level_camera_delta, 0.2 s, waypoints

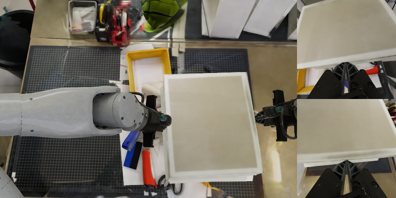R 321 838 257, -48 87 14, 4 -14 99, 0. L 46 840 240, 52 84 11, -7 18 -98, 0. Camera 1051, 0 93 36, 100 0 0

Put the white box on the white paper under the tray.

R546525498500499502500 L560522493500502498500
